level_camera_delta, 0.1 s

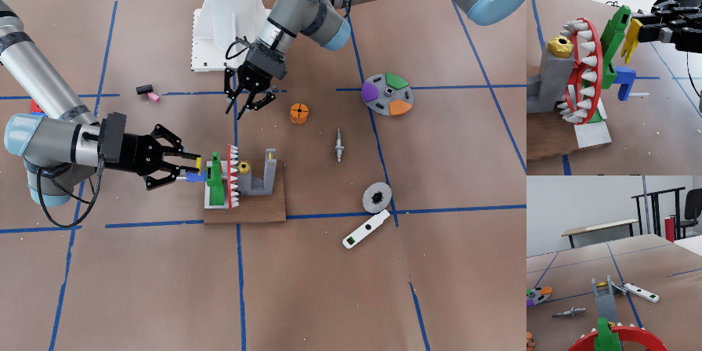R -117 624 322, 94 33 1, -6 18 -98, 26. L -41 677 494, -48 71 -52, -88 -39 28, 27. Camera 804, 4 90 43, 100 -4 0

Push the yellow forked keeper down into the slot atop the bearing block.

R513499510478490490474 L500500500500500500499
